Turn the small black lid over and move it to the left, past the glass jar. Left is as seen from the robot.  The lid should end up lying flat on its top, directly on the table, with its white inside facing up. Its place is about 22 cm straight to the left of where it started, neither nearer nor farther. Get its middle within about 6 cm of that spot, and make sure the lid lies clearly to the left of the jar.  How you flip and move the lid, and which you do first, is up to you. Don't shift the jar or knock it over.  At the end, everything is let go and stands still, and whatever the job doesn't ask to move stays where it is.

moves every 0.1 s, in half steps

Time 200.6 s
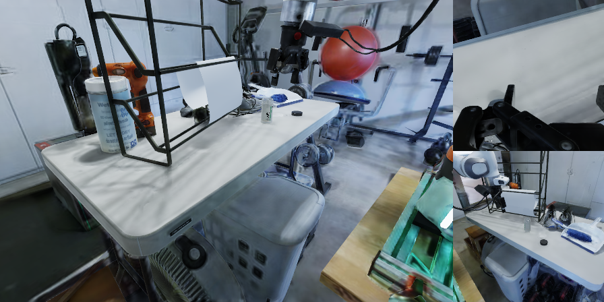C525 R542531428491599507418497443089e625423343

R511500522502492506500
R524502543506486512500
R537506567509478520500
R547510578511474524500
R547512576511474524500
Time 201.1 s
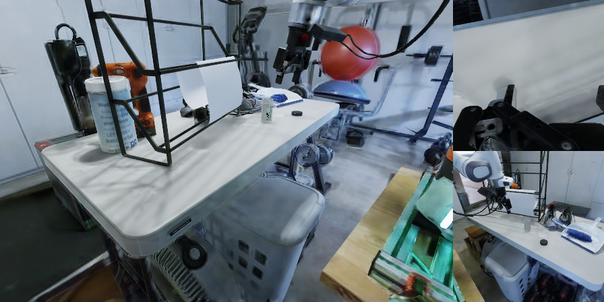C525 R546531436484598509423494436089e626423344

R547516576511472526500
R543518574511472526500
R539520573511472524500
R537524575513470524500
R537526577515470523500
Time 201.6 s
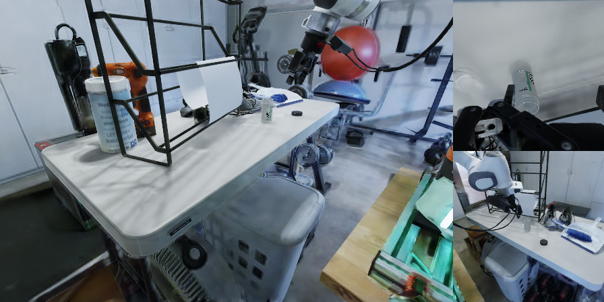C525 R556535451466594511437486423089e627423350

R535526579515472523500
R535526585515472523500
R533526589517470523500
R529526587515472521500
R529532587515470521500
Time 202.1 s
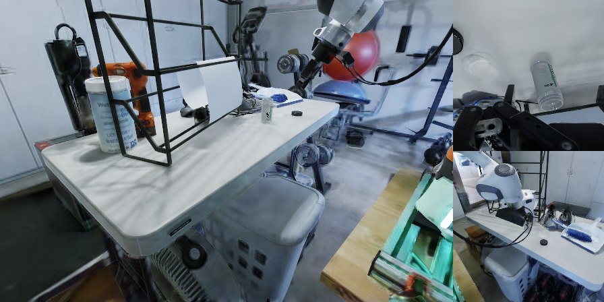C525 R564540463452587512451485414089e624424357

R527534589515468523500
R525532585513470522500
R529536589515468521500
R532540591515468523500
R527536583515470521500
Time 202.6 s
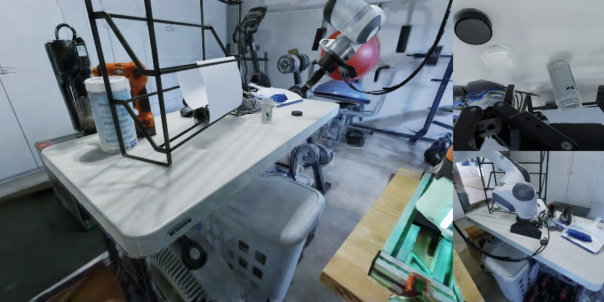C525 R571547476437577507471485405089e614429373

R529544585515470523500
R529548585517468525500
R523540573515472523500
R521542571515472523500
R512540564515472523500
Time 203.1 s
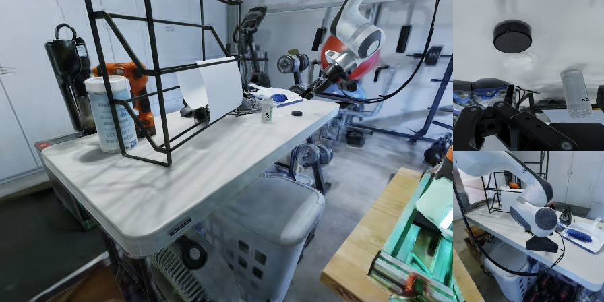C525 R577554486427569502487489401089e609438388

R508534560513474522500
R506528550511480518500
R504522544511482518500
R499518538511482518500
R499512534511484516500
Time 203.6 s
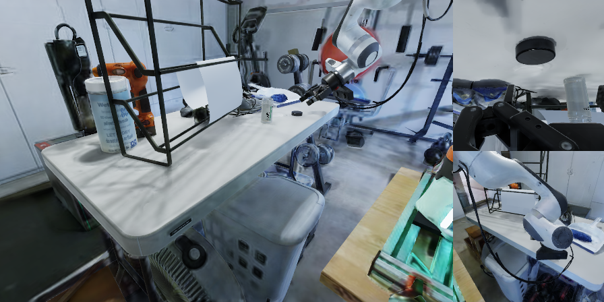C525 R580560492421561495502493400089e609449401

R499512532509486516500
R499510530509488514500
R499508528509488514500
R499508526509488514500
R499504524507490514500
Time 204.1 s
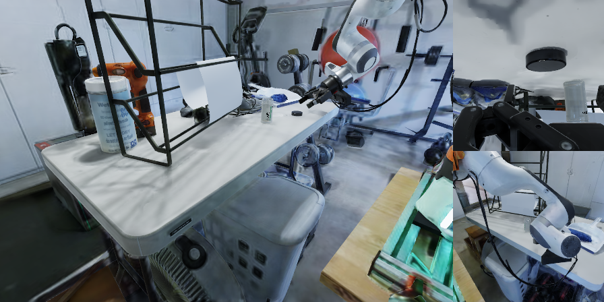C525 R580563495418557491509496400089e611454406

R499502520506494512500
R499498516506496510500
R497494514504498508500
R494490512504498508500
R494490510504498508500
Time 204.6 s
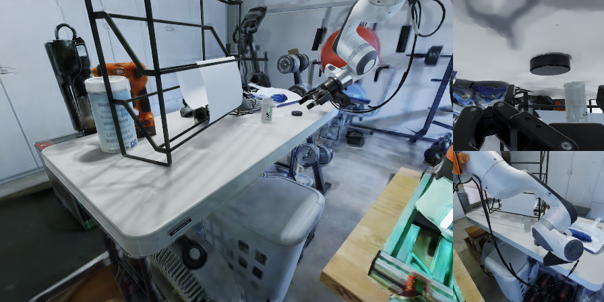C525 R581564496418556490510497401089e611457408

R494490510504498508500
R496492510504498506500
R496492510504498506500
R496492508504498506500
R496492508504498506500
R496492508504498506500
R496492508504498506500
R496492508504498506500
R498494508502500506500
R500496506
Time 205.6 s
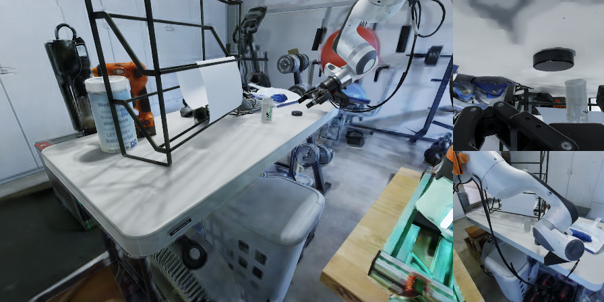C525 R580563497417554490511499401089e612457409

hold
hold
hold
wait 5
R484518495
R466534491
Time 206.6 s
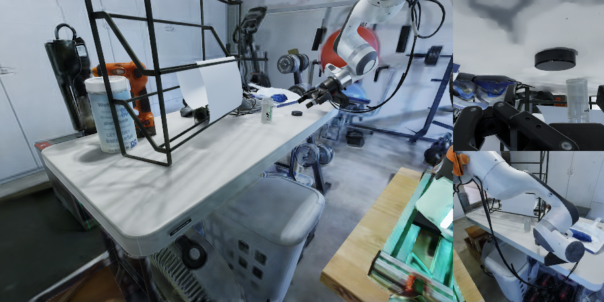C525 R579564497416553490511499401089e612458409

R462546489
R466554491
R480548497
R490538500502502494500
R496526502504502494460
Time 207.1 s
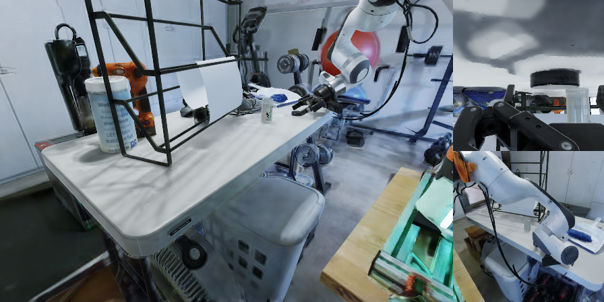C525 R574571495415551489512498401088e611461411

R498518506504502494460
R498512506504502494460
R498510506502502494460
R500510506502504494460
R500510506502504494460
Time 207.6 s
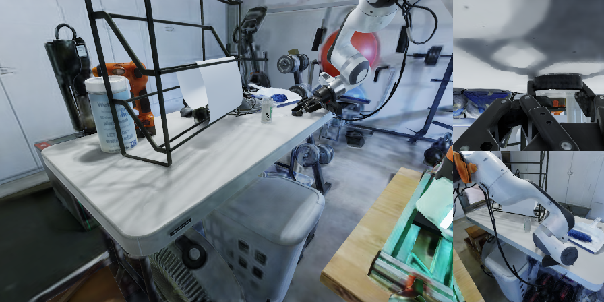C525 R574571495415551489512499401049e610461411

R500500506502504494460
R500490506502502494460
R500460506502502494460
R500432504502502494490
R502436500500504494490
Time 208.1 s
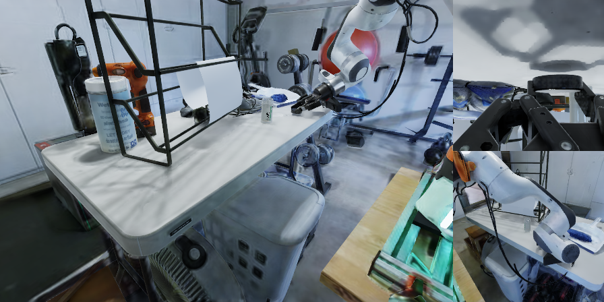C525 R573567497414551490512501401049e611460411

R504450492498504492490
R507474484496502492490
R509492478494502490490
R509500476494502490490
R509500476494502490490
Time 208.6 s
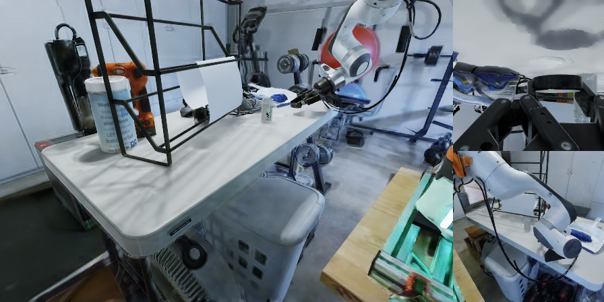C525 R573563499414550491511503401049e611458409

R509500478494502490490
R509498478494502490490
R509498478494500490490
R509498478494500490490
R509498478494502490490
R507498480494502490490
R507498480494502490490
R507498480494502490490
R507498480494502490490
R507498480494502490490
R507496482496502492490
R505496486498502494490
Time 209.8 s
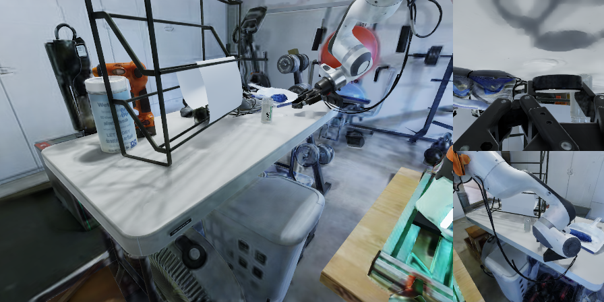C525 R573563497415552490511500401049e611457408

R504496492
R502500496
R502502498
R502504498
hold
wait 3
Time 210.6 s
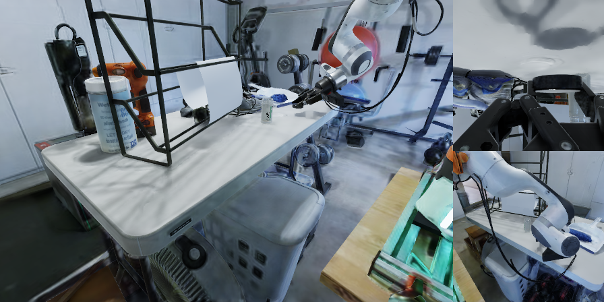C525 R574563496416553490511499401049e611456407

hold
hold
hold
hold
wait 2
R503494486508496492490
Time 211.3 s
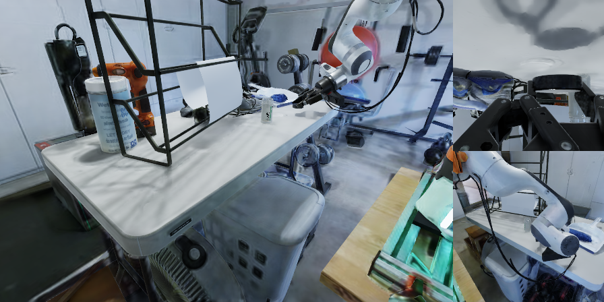C525 R574563496416554491511499401049e610454406

R507486472515492481490
R504474452525488473490
R500464436531484467490
R495460422535482465490
R491460414537480465490
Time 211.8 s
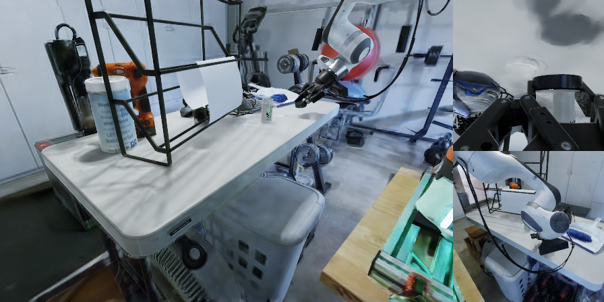C525 R575560489430571494519509402049e608444395

R486464410539480464490
R486468410539480464490
R482470411539478464490
R479472413537478465490
R475474417535480465490
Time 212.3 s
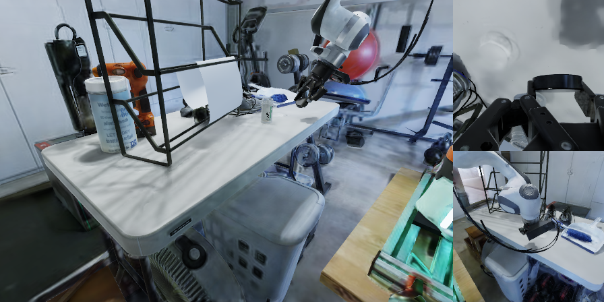C525 R571556475452588505536525410049e610431375

R469476419535482465490
R463478425535484465490
R461480427533484465490
R457484434533484465490
R460488442531486467490
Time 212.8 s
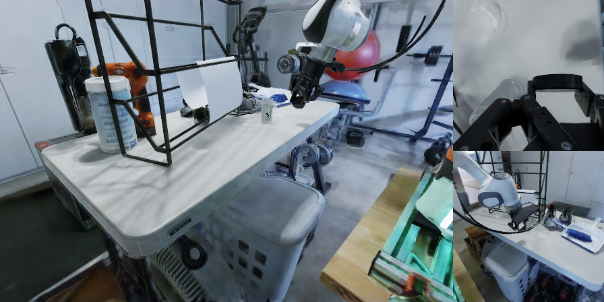C525 R563553462475595521555531422049e616425362

R472492461523492479490
R477496469521494481490
R491498486515496485490
R489498486517496479490
R494500492513498483490
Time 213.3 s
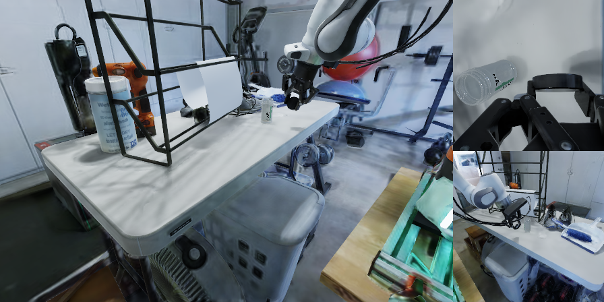C525 R557553454486594532565534432049e618425358

R484502489519496475490
R475506487525494469490
R469510487531492463490
R466512495534494459490
R462512513536494457490
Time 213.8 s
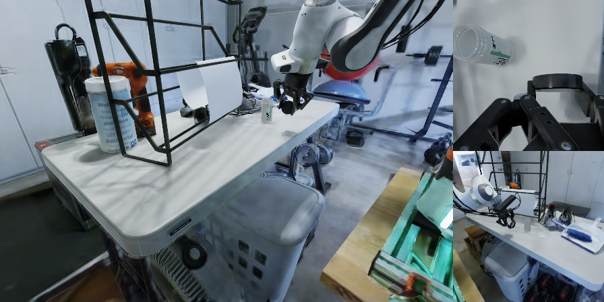C525 R551554446497589545576531443049e617424356

R457514528536494457490
R451522536536494457490
R448528540538494456490
R448536548538492456490
R446542552538492458490
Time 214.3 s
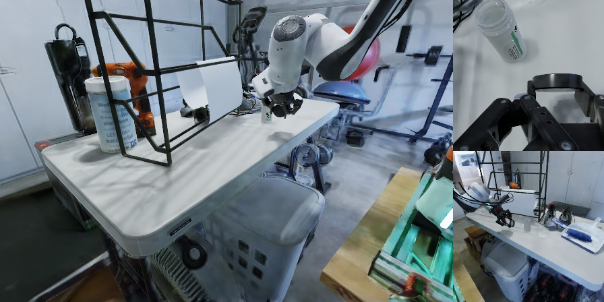C525 R543557445515573567589520459049e605427360

R448546562538492458490
R451550568538492458490
R455552572534492461490
R459552572533494465490
R469544565525498473490
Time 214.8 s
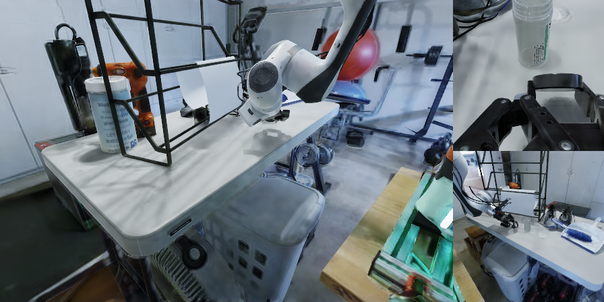C525 R537564451523553581595504470049e589435368

R474536557521500479490
R484530547516502487490
R489528538512504494490
R495524532510506496490
R497518528508506498490
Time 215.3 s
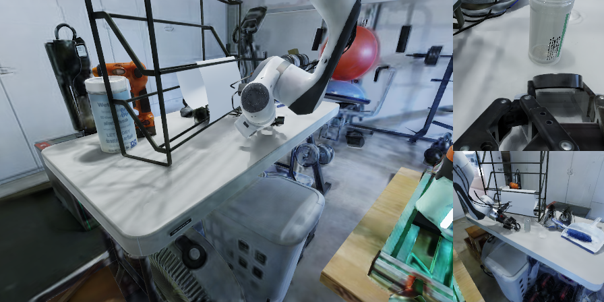C525 R534569454524548584596500473049e582441372

R497514528508506498540
R497508526508506498540
R499506526508506498540
R499506526508506498532
R494484512508506498522
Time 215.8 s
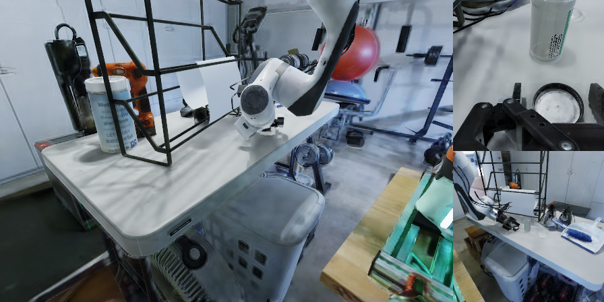C525 R534570455524548584596500473080e582441371

R492462498508506498513
R483426471506506498500
R480396443506508498500
R492412450504508496500
R509438466502508494500
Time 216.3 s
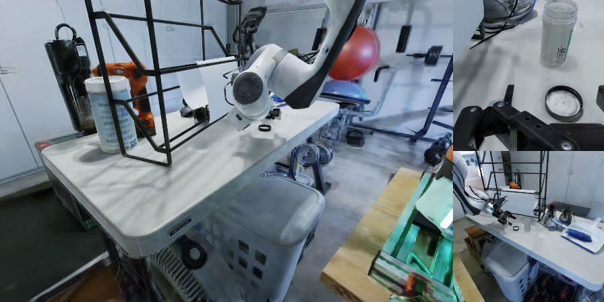C525 R527559447522546586596503474089e584437366

R524470489500508494500
R530490505500510492500
R526498509500510492500
R522498511500510492500
R520496511500510492500
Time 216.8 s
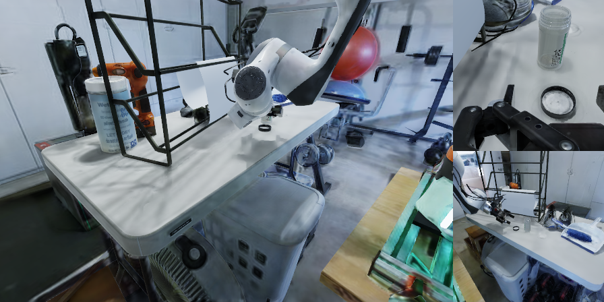C525 R528557446522545586597503474089e587435364

R520496511500510494500
R520496511500510494500
R520496511500510494500
R520496511500510494500
R520496511500510494500
R514498509498508494500
R506498508498506496500
R498498506
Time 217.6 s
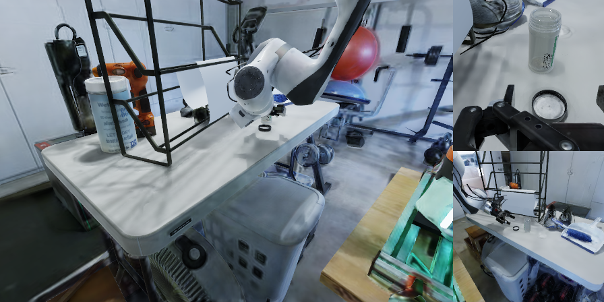C525 R531557447526545585596501470089e587435365

R494498504
R492498504
R492498504
R492498504
R494500502
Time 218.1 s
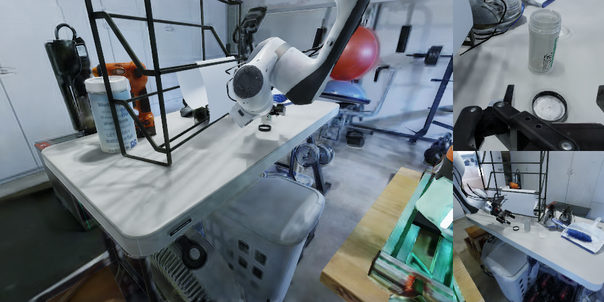C525 R531556447527545585595501470089e587435365

R494500502
R494502502
R496502502
R496502502
R496502502
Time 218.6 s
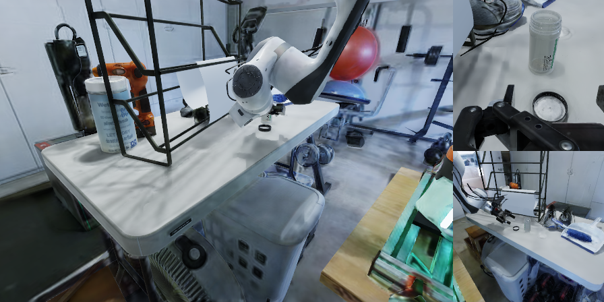C525 R531556447527545585595501470089e587435365

R496502500
R496502500
R496502500
R496504502
R498504502
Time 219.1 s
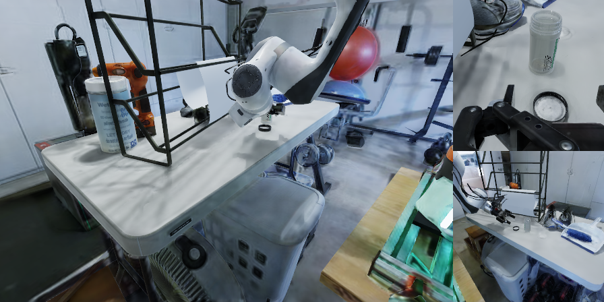C525 R531556447527545585595501470089e587435365

R498504502
R498504502
R498504500
R498504500
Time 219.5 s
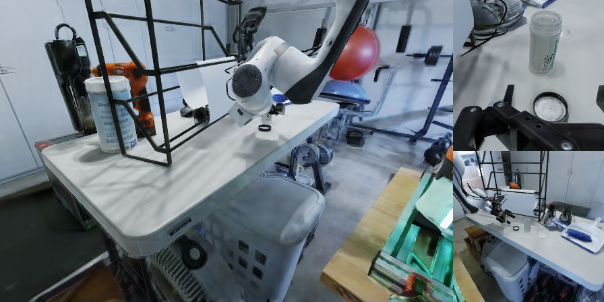C525 R531556447527545585595500470089e587435365

done
